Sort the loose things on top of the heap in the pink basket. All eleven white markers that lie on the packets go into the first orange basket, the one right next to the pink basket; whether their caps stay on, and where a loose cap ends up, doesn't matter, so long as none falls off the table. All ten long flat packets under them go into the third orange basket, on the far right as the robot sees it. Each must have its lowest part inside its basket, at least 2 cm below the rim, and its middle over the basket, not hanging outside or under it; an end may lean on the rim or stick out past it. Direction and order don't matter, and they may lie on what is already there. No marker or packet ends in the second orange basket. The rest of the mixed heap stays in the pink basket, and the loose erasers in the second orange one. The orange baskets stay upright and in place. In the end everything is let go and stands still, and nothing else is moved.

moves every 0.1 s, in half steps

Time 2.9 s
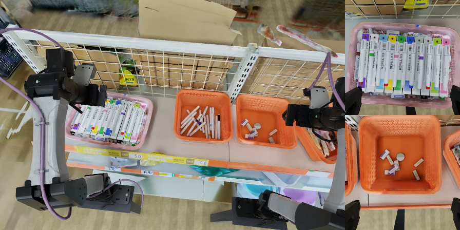C562 R611655327504588547599503487089 L436655346506589546599499489090

L485526506496502500460
L471550512492502501460
L464568516488504501476
L460572523488506501500
L461572527490510501500
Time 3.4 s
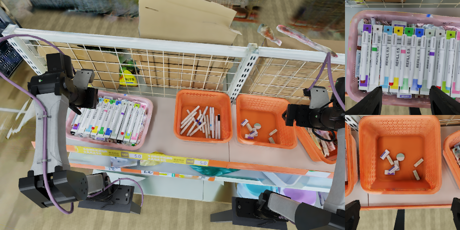C562 R611655327504588547599503487089 L430665347504592538599499490048

L461570527492512501500
L459572527492512501500
L459572527492512501500
L461572525492512501500
L461574525492510501500
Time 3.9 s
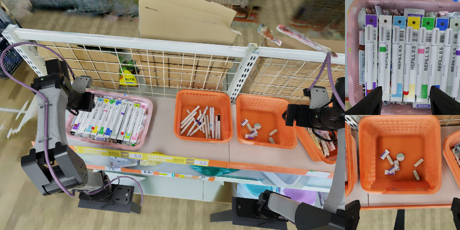C562 R611655327504588547599503487089 L421680351504595530599500487048

L461574525492510499500
L462568523492510499500
L472550518494508499500
L476540515496508500500
L477532513498506500500
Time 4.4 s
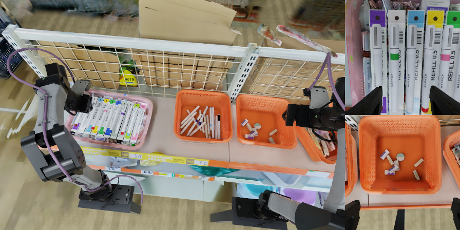C562 R611655327504588547599503487089 L415691354504597525599500484048

L477534509
L479532507
L482528504
L486524504
L488524501498504496500
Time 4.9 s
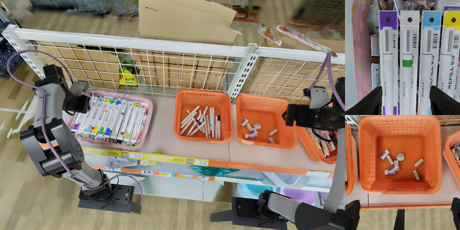C562 R611655327504588547599503487089 L411695356504597525599501483048

L490524499496504497500
L490524499496504497500
L494522501496504497500
L496516498
L498510498
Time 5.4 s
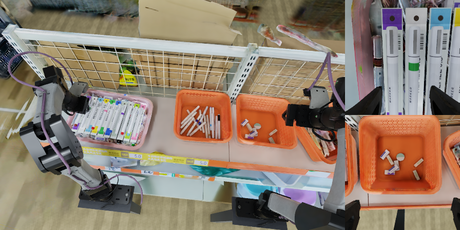C562 R611655327504588547599503487089 L409698357504597523598501482048

L500508496
L500506496
L500506496
L500508496
L502506498
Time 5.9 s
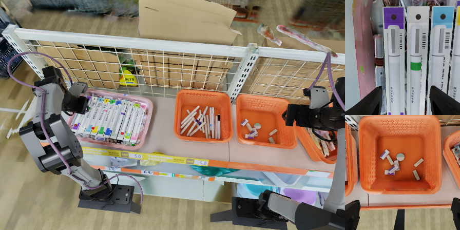C562 R611655327504588547599503487089 L408698357504597523598500482048

L504504498
L504502500
L504500498
hold
hold
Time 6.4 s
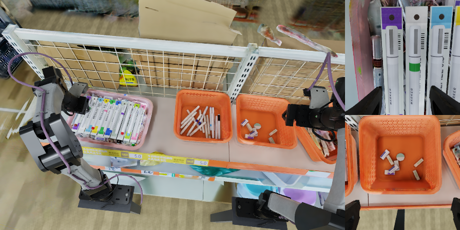C562 R611655327504588547599503487089 L409699357505597523598499481048

hold
L497522494
L495546493
L495552495
L494544503
L494522513506500503500
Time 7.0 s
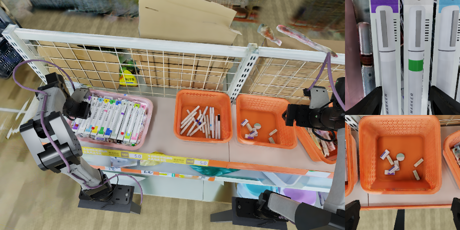C562 R611655327504588547599503487089 L409705355506598520598497482048

L494514515506500503500
L497514508
L500514504
L500512502
L500512500
L500512500
L500510500
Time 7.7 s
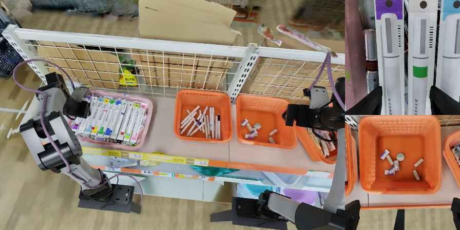C562 R611655327504588547599503487089 L408706356505597523598499481048

L500510500500500500472
L500510500500500500472
L503510496498500498485
L503510492496500498495
L503510492496500498495
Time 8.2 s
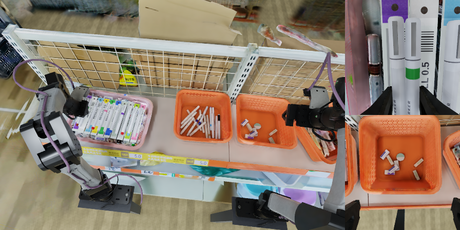C562 R611655327504588547599503487089 L408706357505597525598499481026

L503510492496500498495
L503486492496500498505
L503462492
L503438492
L502416496
L498426502
L498446500
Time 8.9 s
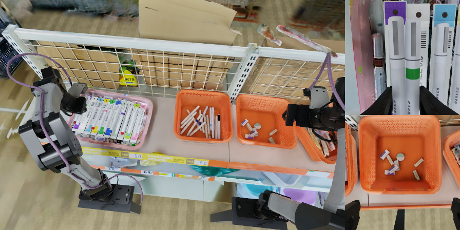C562 R611655327504588547599503487089 L408699357507597522598498481026

L502464496
L500466498
L497466504504500503500
L495464507507500505500
L495468507507500505500
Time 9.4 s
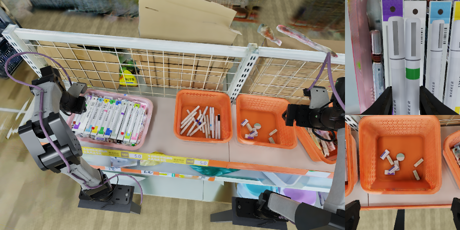C562 R611655327504588547599503487089 L408697356507598521598497482026

L497478504506500503500
L498484500
L498490500
L498496502
hold
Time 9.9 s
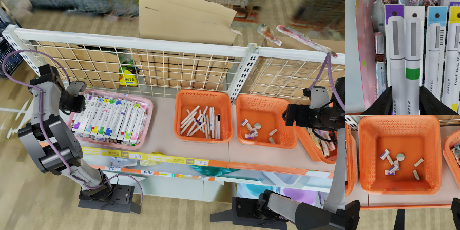C562 R611655327504588547599503487089 L408695356506597523598498481026

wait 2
L529500503
L559500501
L577500501500500498500
L592506497
L588512495496494497500
L586516494494492497500
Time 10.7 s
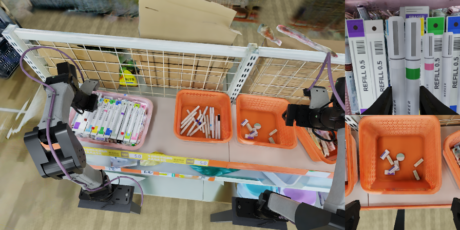C562 R611655327504588547599503487089 L424693356508597523597498477026

L586514496496492497500
L584512498498492496500
L584512496498490496500
L584512498498490496500
L584514498498490496500
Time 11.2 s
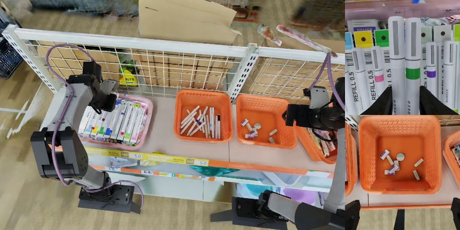C562 R611655327504588547599503487089 L443693356510597522597495475026

L582514498498490498500
L582514498498490498500
L583514500498490498500
L581514500498490498500
L581512506498490498500
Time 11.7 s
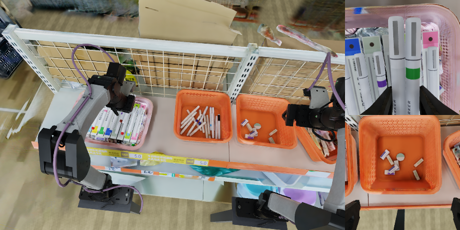C562 R611655327504588547599503487089 L461693355513597522596493474026

L584512510498490498500
L584514514498490498500
L586516512498490498500
L586516512498490500500
L586514512498490500500
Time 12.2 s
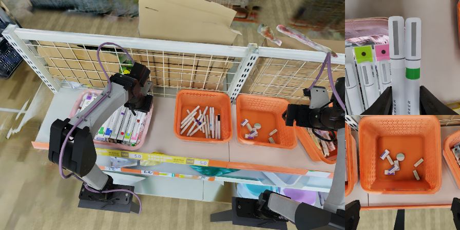C562 R611655327504588547599503487089 L479692355515597521596491473026

L586514512498490500500
L586516510498490500500
L584518508498490500500
L583520506496492500500
L583520506496492500500
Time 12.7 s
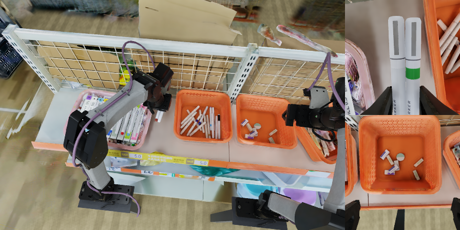C562 R611655327504588547599503487089 L497691356518596521595488473026

L583520504496492502500
L583522500496492502500
L582524498495492505500
L581524500495492505500
L581530500495492505500
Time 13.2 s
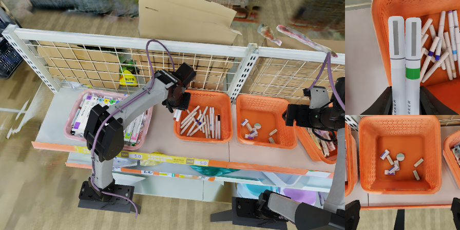C562 R611655327504588547599503487089 L516691357521595521595485472026

L578536499495494505500
L576540497495494507500
L572556495495494507500
L566570496495492509500
L554592493495492509500
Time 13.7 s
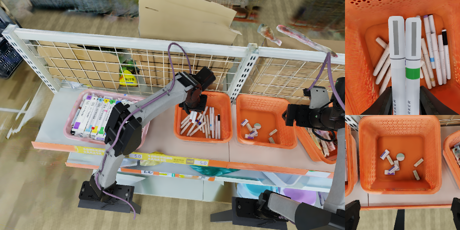C562 R611655327504588547599503487089 L532695356522596520595484472026

L548600498497492508500
L540598501499494506500
L531580504500494504500
L527572505502494504500
L525568503502494504500
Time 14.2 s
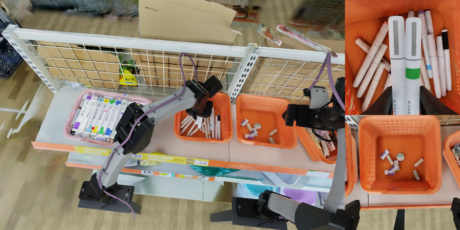C562 R611655327504588547599503487089 L539705356522596519595484473026

L522572499501496506500
L518576498499496508500
L514570496499496508500
L510560499501496506500
L510552501501496506500
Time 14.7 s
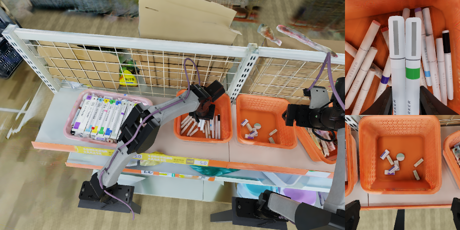C562 R611655327504588547599503487089 L542711356522596519595484474026

L510554499501496506500
L508558497499496508500
L508556497499496506500
L506548497501496506500
L506540499501496506500
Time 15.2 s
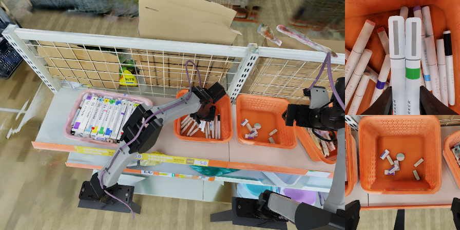C562 R611655327504588547599503487089 L544714356521596519595484474026

L504538500501496506500
L502538498501496506500
L500538498501496506500
L500536500501496506500
L500536496499498506500
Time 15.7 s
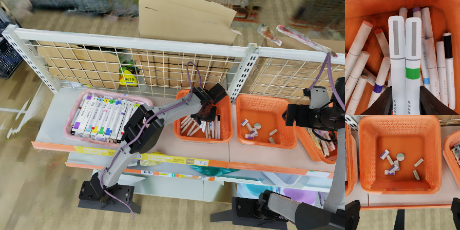C562 R611655327504588547599503487089 L544716356520596520596485475026

L496528497499498506500
L496514498
L496502500
hold
hold
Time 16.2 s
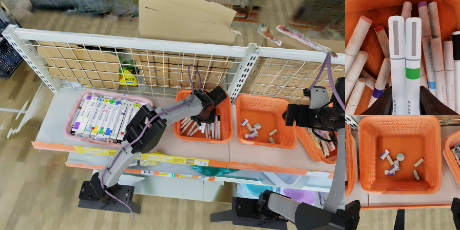C562 R611655327504588547599503487089 L544719356518596520596487476026

hold
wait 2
L500498498500500500518
L500498498500500500518
L500498498500500500512
hold
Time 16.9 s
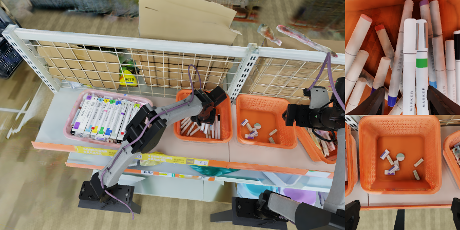C562 R611655327504588547599503487089 L544719355518596520596487476043

hold
hold
L480460500
L460422503
L442386503500500502500
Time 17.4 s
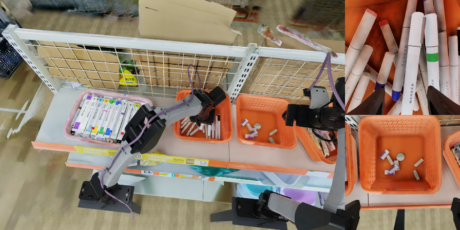C562 R611655327504588547599503487089 L542717354517597519596488476043

L432354506502500502500
L425364509502500502505
L422388505502500504505
L411428497
L405454493499502506500
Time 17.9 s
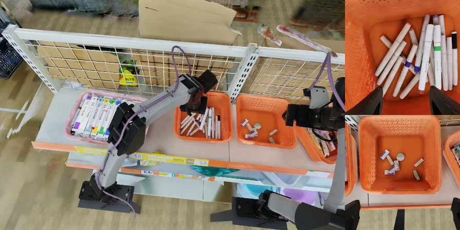C562 R611655327504588547599503487089 L529697356516596521597489478047

L400472492499502506500
L405476497
L409478499502504502500
L416478502504506500500
L418478506506506497500
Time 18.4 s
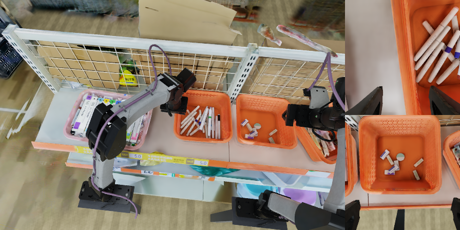C562 R611655327504588547599503487089 L508696355510598519598494480047

L418480506505506495500
L420482504505506495500
L422480503505506495500
L424482503505506495500
L426484503505508495500
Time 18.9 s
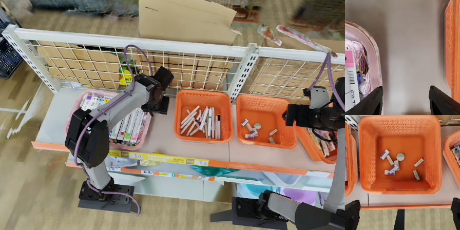C562 R611655327504588547599503487089 L489696355508598520598496482047

L422486501503508496500
L422486501503508496500
L424486501503508496500
L423486499506508497500
L423488499506508497500
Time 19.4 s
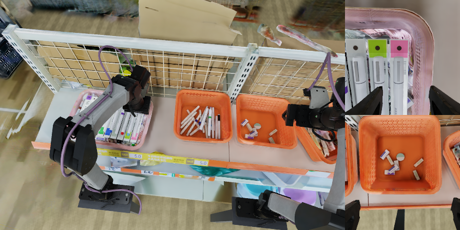C562 R611655327504588547599503487089 L471696355506598520599497484047

L423488499506508497500
L424488501504510498500
L424488501504510498500
L423490499503510496500
L423490497504510498500
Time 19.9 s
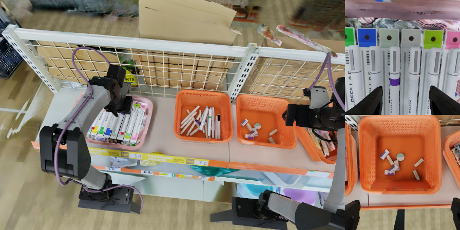C562 R611655327504588547599503487089 L453696355504598521599499486047

L423490497504510498500
L427490497506512497500
L425492495504512498500
L425492497504512498500
L434490500506512497500
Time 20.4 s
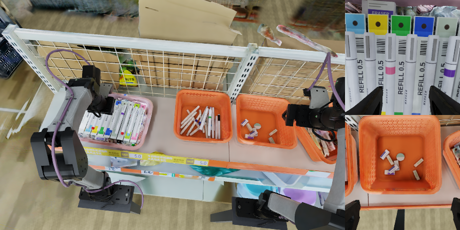C562 R611655327504588547599503487089 L434696354502598521599500487047

L456490499505512495500
L468498502503512496500
L474502503503512496500
L474506505503510496500
L478510505503508494500
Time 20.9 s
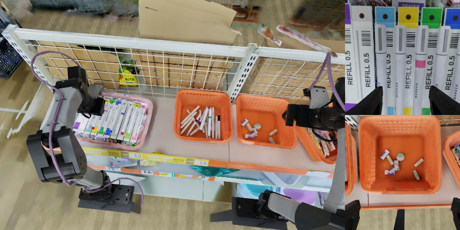C562 R611655327504588547599503487089 L426696353502598522599502485047

L485512506503508494500
L489512505503508494500
L491510507503506494500
L491510507501506494500
L489510507501506494500
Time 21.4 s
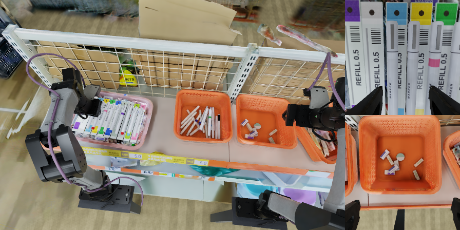C562 R611655327504588547599503487089 L422698353502598522599502484047

L493510507501506494500
L497506506503506494500
L503502508503504494500
L505502505503504494500
L505502505503504494500
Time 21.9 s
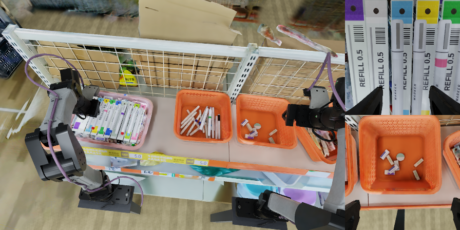C562 R611655327504588547599503487089 L420699353502598522599502483047

L507502505503504494500
L505502505501504494500
L504502503
hold
hold
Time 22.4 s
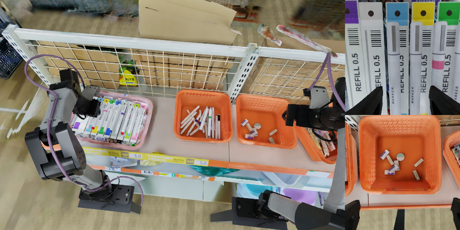C562 R611655327504588547599503487089 L421699354506597522598499481047

hold
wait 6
L498514502
L496532502
L496542502
L498546498
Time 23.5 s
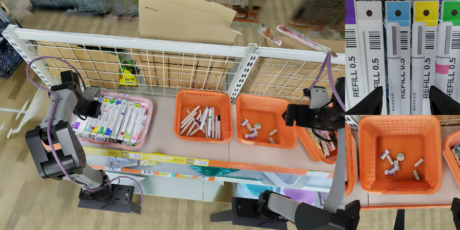C562 R611655327504588547599503487089 L421703354506597522598499481047

L500534498
L498522500
L500514500
L500512498
L502512496
